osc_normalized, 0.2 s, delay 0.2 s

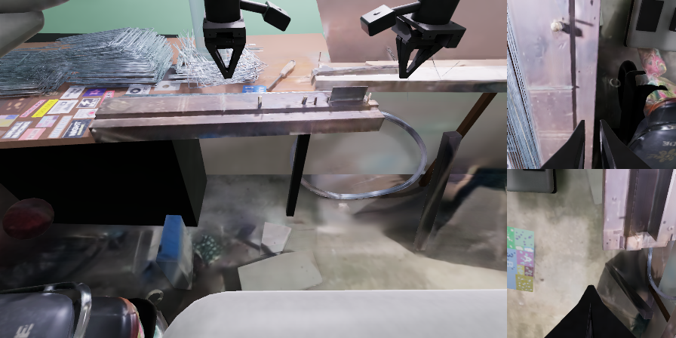R 526 -235 154, 0 0 -100, 100 5 0, 0. L 531 105 156, 1 0 -100, -100 -10 -1, 12. Base. Camera 64 59 369, 70 -1 -72, -1 -100 0

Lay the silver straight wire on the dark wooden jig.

[0.000, 0.000, 0.000, 0.000, 0.000, 0.000, 1.00, 0.000, 0.000, 0.000, 0.000, 0.000, 0.000, 0.74, 0.061, -0.011, 0.000]
